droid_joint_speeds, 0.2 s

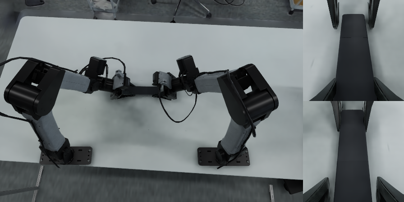R joints 25 109 45 6 -48 -50, 279 -42 21, 1 83 -56, 100 0 1, 53. L joints -20 113 43 11 56 53, 280 59 13, -1 -88 -48, -100 1 1, 38. Camera -50 -30 817, 33 0 -94, 1 -100 0

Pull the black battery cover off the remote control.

[0.00, 0.00, 0.00, 0.00, 0.00, 0.01, 0.47, 0.00, 0.00, 0.00, 0.00, 0.00, 0.00, 1.00]
